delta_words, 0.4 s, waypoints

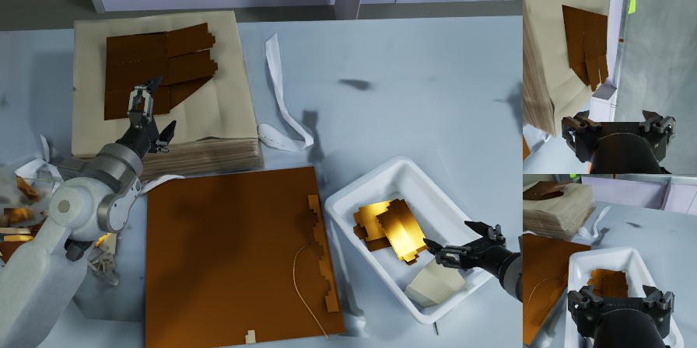R 358 846 362, -28 67 69, 93 0 38, 93. L -180 707 576, 27 26 93, -11 -95 30, 102. Camera 1027, 0 87 50, 100 0 0

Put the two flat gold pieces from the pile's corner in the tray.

done
